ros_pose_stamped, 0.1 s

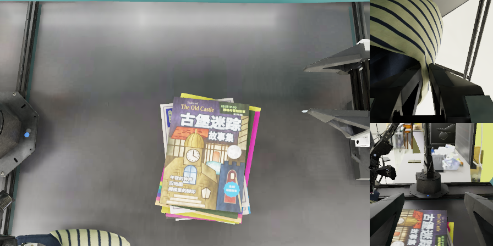R 4 -182 348, 1 99 13, 100 -1 -1, 61. L -266 238 124, -5 -86 -51, 6 -51 86, 4. Camera -169 0 809, 25 2 -97, 2 -100 -2
right_pose: {position: {x: 0.0041, y: -0.1818, z: 0.3476}, orientation: {x: -0.470, y: -0.460, z: -0.531, w: 0.534}}
right_gripper: {position: 0.0606}
left_pose: {position: {x: -0.2660, y: 0.2378, z: 0.1240}, orientation: {x: 0.869, y: 0.015, z: -0.039, w: 0.493}}
left_gripper: {position: 0.0038}

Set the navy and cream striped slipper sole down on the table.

left_pose: {position: {x: -0.2572, y: 0.2478, z: 0.1076}, orientation: {x: 0.868, y: 0.000, z: -0.013, w: 0.497}}
left_gripper: {position: 0.0000}
